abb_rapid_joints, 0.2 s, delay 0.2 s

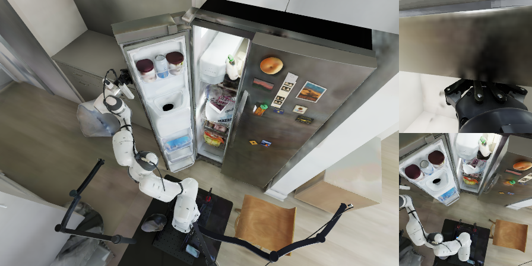R joints -81 -52 105 -61 -48 130 -4, 552 598 1469, 96 -18 19, 18 -6 -98, 1. Camera -221 -172 2299, 49 20 -85, 38 -93 0
MoveAbsJ [-80.5,-52.2,104.6,-61.3,-48.0,129.6,-4.3], vmax, fine, tool0;
g_MoveTo 1.0;

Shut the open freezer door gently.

MoveAbsJ [-80.8,-52.8,104.2,-57.2,-46.0,128.7,-5.3], vmax, fine, tool0;
g_MoveTo 1.2;
